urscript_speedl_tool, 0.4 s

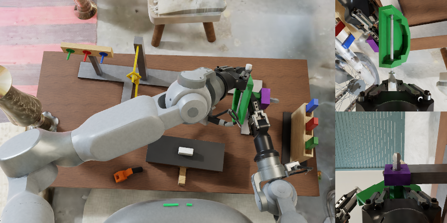R 245 978 362, -18 -1 98, -1 100 1, 28. L 216 874 400, 59 62 52, -80 35 50, 15. Camera 1289, 0 95 31, 100 0 0

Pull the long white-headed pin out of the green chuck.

speedl(in_tool([0.000, 0.000, 0.000, 0.00, 0.00, 0.00]), a=5) # right
rq_move(255) # right
speedl(in_tool([-0.142, 0.000, 0.001, 0.00, 0.00, 0.00]), a=5) # left
rq_move(255) # left
